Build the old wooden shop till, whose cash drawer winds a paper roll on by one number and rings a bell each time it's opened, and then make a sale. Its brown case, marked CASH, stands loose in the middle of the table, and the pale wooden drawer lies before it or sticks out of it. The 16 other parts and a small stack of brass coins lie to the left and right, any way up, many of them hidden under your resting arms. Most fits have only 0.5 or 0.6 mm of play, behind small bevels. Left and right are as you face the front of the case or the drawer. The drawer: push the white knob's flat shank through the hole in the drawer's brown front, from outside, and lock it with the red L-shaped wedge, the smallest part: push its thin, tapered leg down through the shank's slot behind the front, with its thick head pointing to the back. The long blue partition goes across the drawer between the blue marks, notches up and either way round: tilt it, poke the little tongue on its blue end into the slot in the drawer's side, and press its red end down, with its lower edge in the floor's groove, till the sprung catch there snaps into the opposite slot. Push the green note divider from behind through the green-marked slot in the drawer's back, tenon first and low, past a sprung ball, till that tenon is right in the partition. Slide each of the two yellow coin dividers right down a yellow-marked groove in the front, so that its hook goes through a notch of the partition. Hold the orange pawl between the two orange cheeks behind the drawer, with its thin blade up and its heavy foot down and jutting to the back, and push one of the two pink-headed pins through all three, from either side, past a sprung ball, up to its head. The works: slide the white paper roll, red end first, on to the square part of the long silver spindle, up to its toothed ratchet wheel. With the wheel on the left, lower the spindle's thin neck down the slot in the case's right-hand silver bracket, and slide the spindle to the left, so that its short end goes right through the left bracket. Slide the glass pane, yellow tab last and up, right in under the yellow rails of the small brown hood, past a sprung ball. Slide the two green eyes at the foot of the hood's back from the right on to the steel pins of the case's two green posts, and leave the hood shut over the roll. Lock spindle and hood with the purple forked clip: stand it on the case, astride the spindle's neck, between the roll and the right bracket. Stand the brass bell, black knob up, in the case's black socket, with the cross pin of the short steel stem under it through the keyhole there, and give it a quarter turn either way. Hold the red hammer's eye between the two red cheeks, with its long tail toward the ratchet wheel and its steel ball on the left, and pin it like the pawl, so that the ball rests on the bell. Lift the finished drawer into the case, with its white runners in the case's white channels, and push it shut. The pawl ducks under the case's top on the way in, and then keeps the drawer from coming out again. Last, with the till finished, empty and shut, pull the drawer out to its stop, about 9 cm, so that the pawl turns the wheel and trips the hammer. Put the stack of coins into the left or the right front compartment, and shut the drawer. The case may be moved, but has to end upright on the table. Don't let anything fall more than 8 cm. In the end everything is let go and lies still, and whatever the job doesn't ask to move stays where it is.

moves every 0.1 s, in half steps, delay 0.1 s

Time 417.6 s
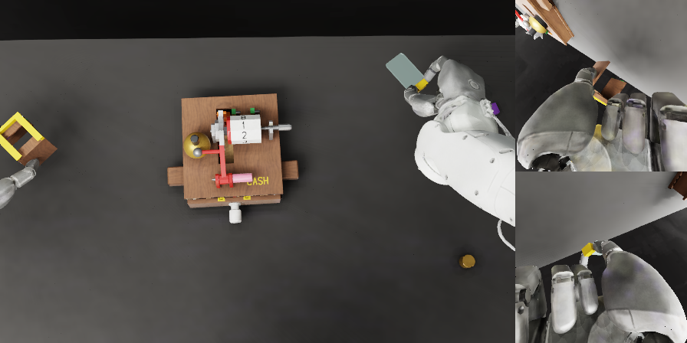C576 R571736346475591534422501438019e587639257 L401734312549570551426503567060e390654207

hold
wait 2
R496498501501500503490e500500500
R483494500500502506490e497496501
R464486500498504512490e494488504
R442476501498504518490e492482505
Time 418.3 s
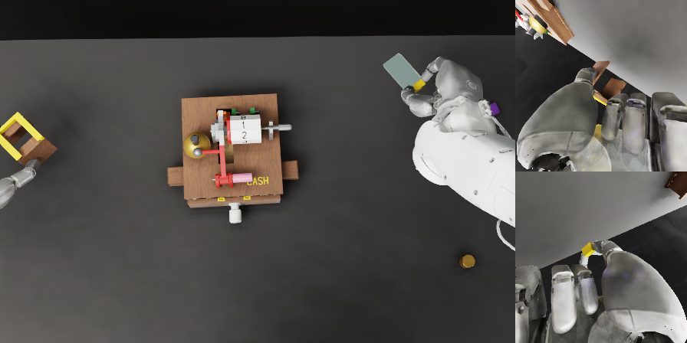C576 R568735345472590533421498439019e587638257 L401734312549570551426503567060e390654207

R426466499498506523490e489476507
R413460494497506526490e487470508
R402454488494506530490e485464507
R394446481493506531490e483460507
R388442475490506533490e481456506
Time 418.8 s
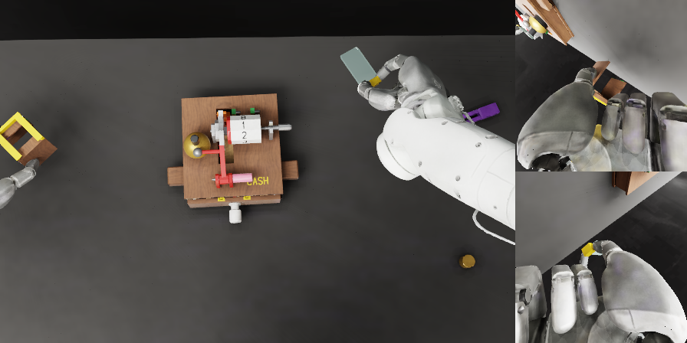C576 R546725343453582532420476444019e584631259 L401734312549570551426503567060e390654207

R385438465488508534490e479452505
R385436454487508531490e478450503
R389436443483506530490e479448499
R395436432479504529490e478446496
R404438425479504524490e479444494
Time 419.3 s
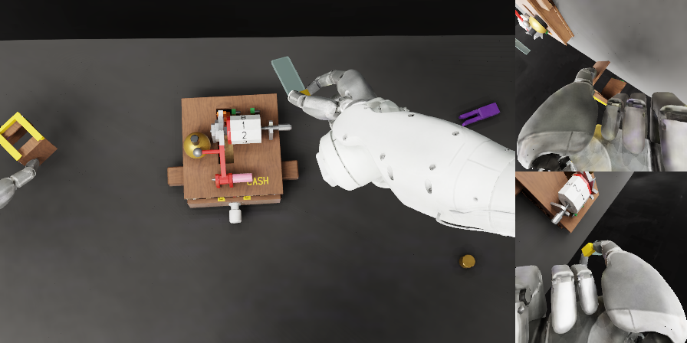C576 R515709330432569524429445456019e578617260 L401734312549570551426503567060e390654207

R413444418478506520490e477446492
R422450408477506517490e477446487
R434456406476504513490e478446486
R447462404478504509490e480450484
R461468403478504507490e481452481
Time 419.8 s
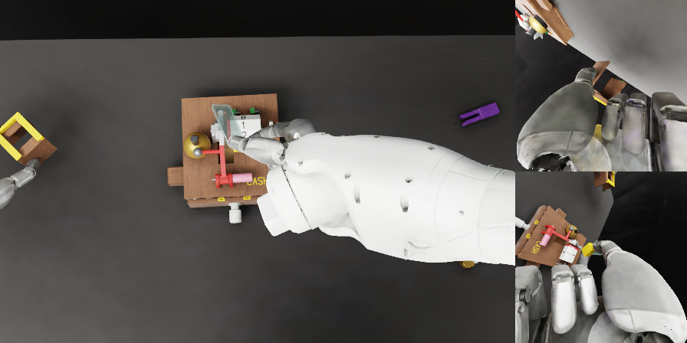C576 R494696305422561513438426475019e572603257 L401734312549570551426503567060e390654207

R472474407478504503490e481454481
R481480412479504499490e483460481
R489488419482504498490e485466482
R496490428484506496490e485468482
R500492441488504498490e489474483
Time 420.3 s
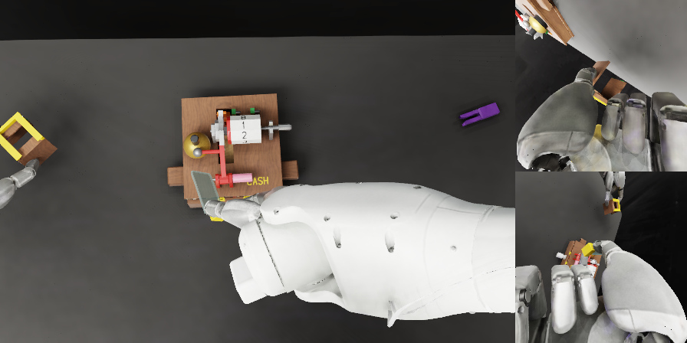C576 R489691281422562505437422494019e568592252 L401734312549570551426503567060e390654207

R502496454491502497490e492480487
R501498467492502497490e493486491
R500498481e496492494
R500498494e499496497
hold
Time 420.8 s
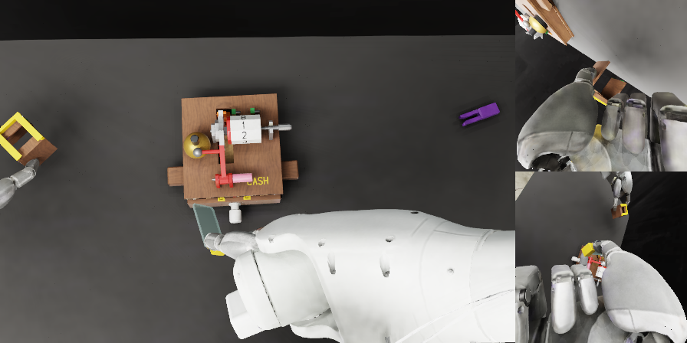C576 R489690271423564502436423500019e566588249 L401734312549570551426503567060e390654207

hold
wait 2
L511496498499502504490
L521490495495506507490
L521486495494506506490
L522486493494506506490
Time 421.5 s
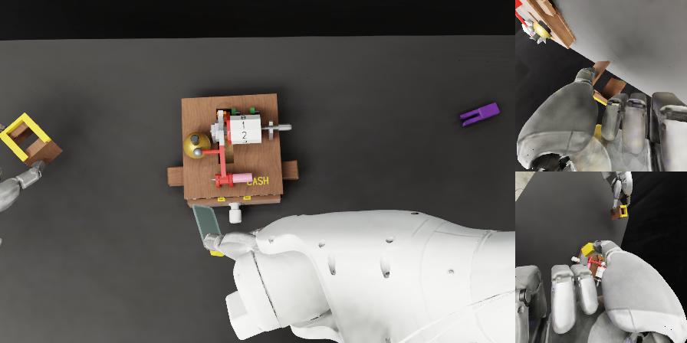C576 R489690271423564502436423500019e566587249 L404733311549573548428502569060e390652206

L522488493493506508490
L514492497496504505490
L515490495496504505490
L520488492494504506490
L521486495495506507490
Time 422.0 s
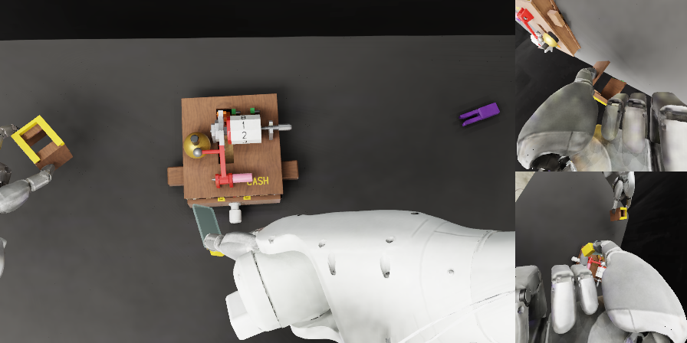C576 R489690271423564502436423500019e566587249 L409730310546578541431502573060e388649205

L524488494495506509490
L524488494493506508490
L522488493494506506490
L520488492494504506490
L522488493494506506490
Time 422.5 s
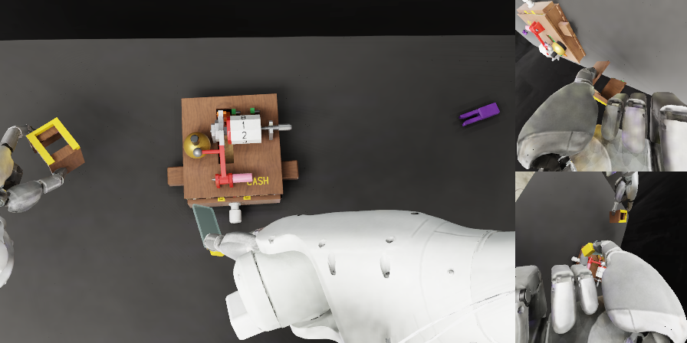C576 R489690271423564502436423500019e566587249 L416726308543584534435502576060e387646205

L524486494495506507490
L522486493495506509490
L522488493493506508490
L521488495494506506490
L521488495494506506490
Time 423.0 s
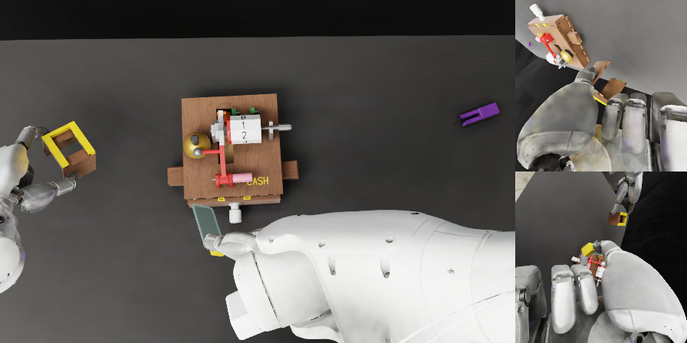C576 R489690271423564502436423500019e566587249 L422723306538588526440503580060e387643205

L524488494494506506490
L526488492494506506490
L524488494495506509490
L524488494495506509490
L524488494494506506490
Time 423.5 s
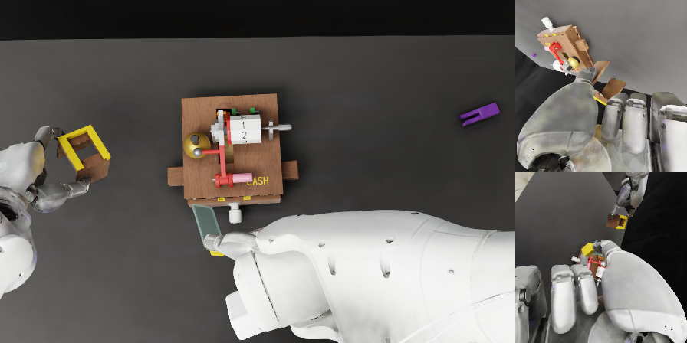C576 R489690271423564502436423500019e566587249 L428719304533592519444503583060e387642207

L524488494494506506490
L524486494494506506490
L524486494494506506490
L524488494495506509490e505482517
L525488494495506509490e506482519
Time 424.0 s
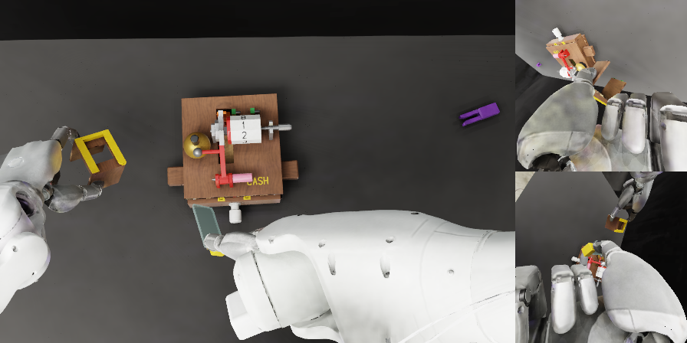C576 R489690271423564502436423500019e566587249 L434716302528595511448505585060e388640209

L525484496494506506490
L524488494494506506490
L524488494494506506490
L525488494494506506490
L526480499495506507490
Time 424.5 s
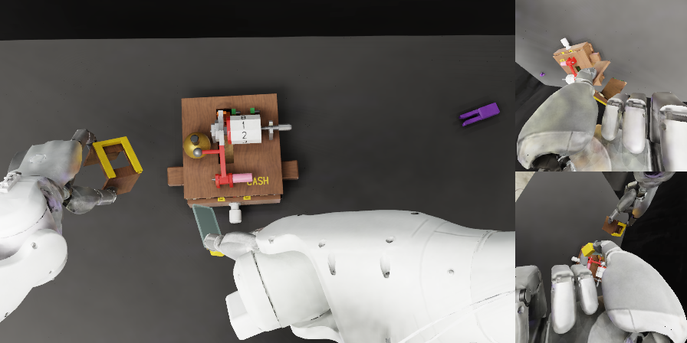C576 R489690271423564502436423500019e566587249 L441713299521598502453508588060e391632215

L526480499495506507490
L524482498495506507490
L525484496495506507490
L525484496495508507490
L525486494495508507490
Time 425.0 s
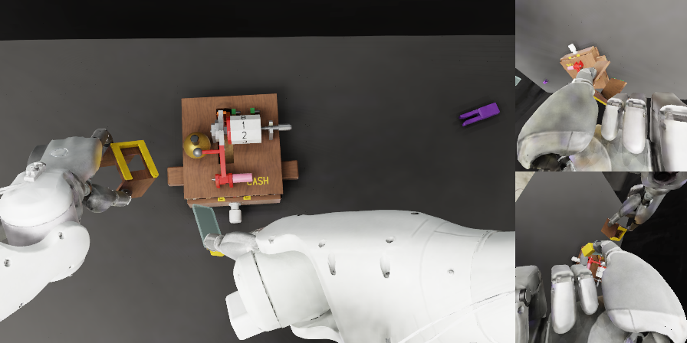C576 R489690271423564502436423500019e566587249 L447710298516599496457510590060e397619223

L526488492493506508490e539450527
L525486494493506508490e542452526
L525486496495506507490
L524488494495506507490
L524488494494506506490
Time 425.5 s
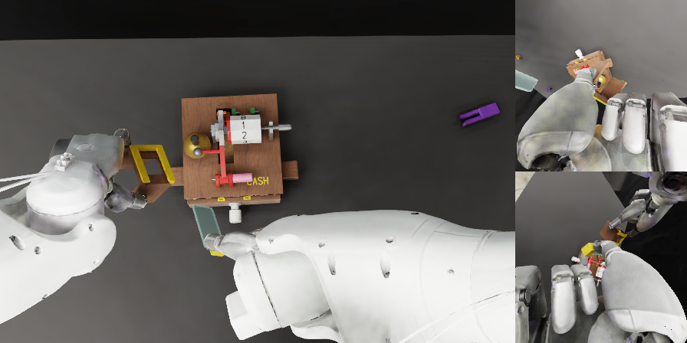C576 R489690271423564502436423500019e566587249 L453706297508599490461513591060e406609229

L525486494494508506490
L524488494495506509490e547458517
L521490495495504507490e553456517
L520488497496506505490
L516492497496504505490
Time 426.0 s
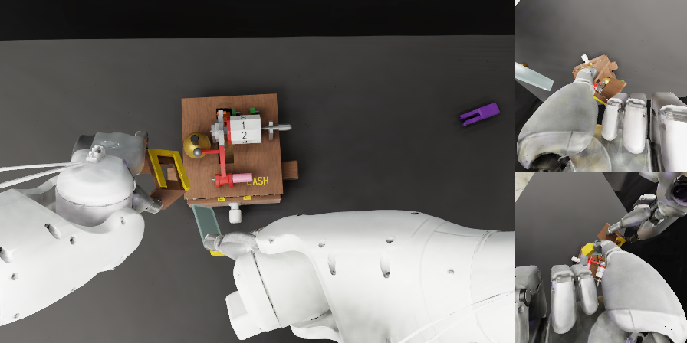C576 R489690271423564502436423500019e566587249 L459703295502599484466516593060e416600233

L514492497496504505490e540470508
L514492497496504505490e549464507
L515490499499504504490
L512494496497504503490
L510496497e542474502
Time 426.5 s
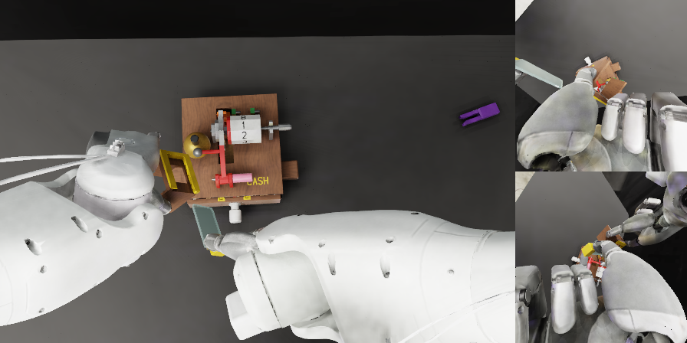C576 R489690271423564502436423500019e566587249 L463701294497598481468517593060e424595234

L509496499497502501490e552468502
L511494500499504504490
L509496499
L507496498497500501490
L507496498497500501490e547476498
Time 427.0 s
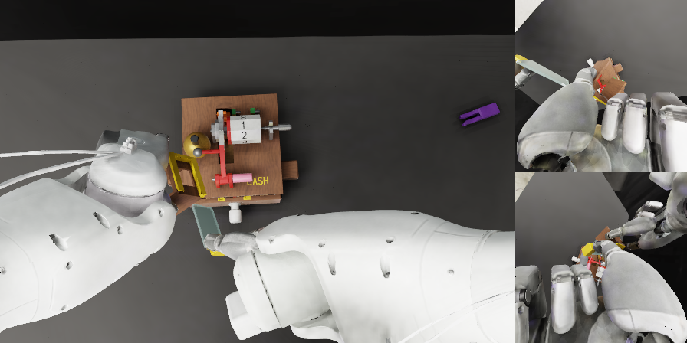C576 R489690271423564502436423500019e566587249 L465700293495598479470519593060e432590235

L507496498499502502490e556474497
L508494501501504504490
L507498498
L507496498497502501490
L507496498
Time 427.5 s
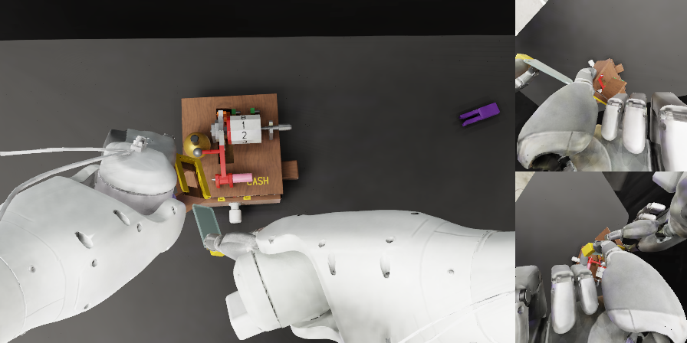C576 R489690271423564502436423500019e566587249 L467699293492597477471520594060e439587235

L507496498497502501490e524492498
L507498498e526492499
L506496500499502502490
hold
hold
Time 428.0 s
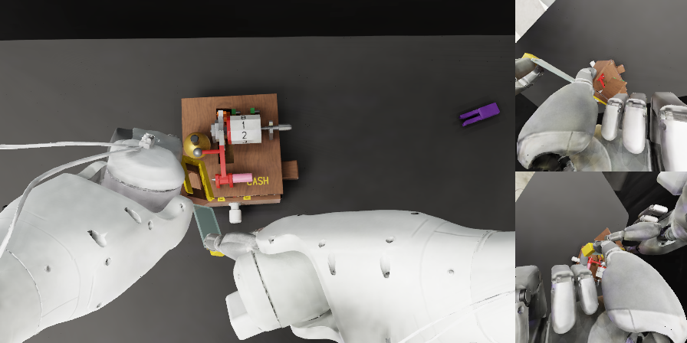C576 R489690271423564502436423500019e566587249 L468699292491597476472521594060e443586234

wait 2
R499502502499504504490
R498502506500506506490
R496502505500506506490e496498499
R496504505499508508490e494498498
R498504506501506509490
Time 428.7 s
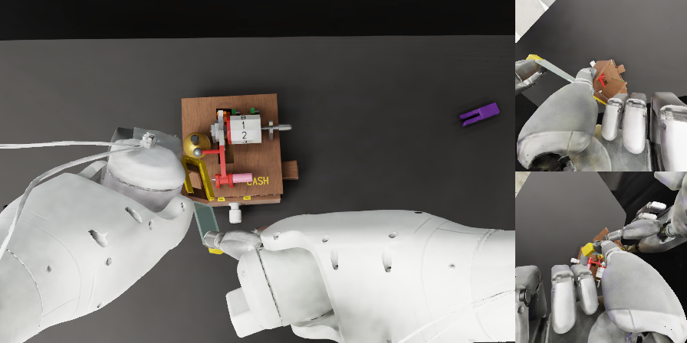C576 R488691272421561505439421503019e567588249 L468698292491597476472521594060e443586234

R498504506501506509490
R499502504500504506490
hold
Re494494498
Re494494498
